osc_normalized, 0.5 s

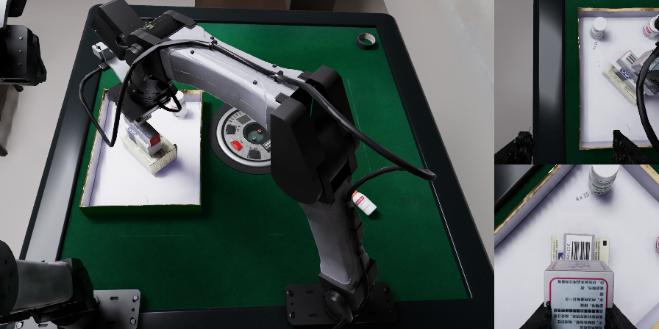R 341 146 152, 29 31 -90, 70 -72 -2, 27. L 276 274 306, 48 -1 -88, -1 -100 1, 50. Camera -121 -1 704, 52 -9 -85, -5 -100 7

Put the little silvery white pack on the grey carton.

[-0.008, 0.003, -0.022, -0.004, 0.021, -0.007, 0.49, 0.000, 0.000, 0.000, 0.000, 0.000, 0.000, -0.05]
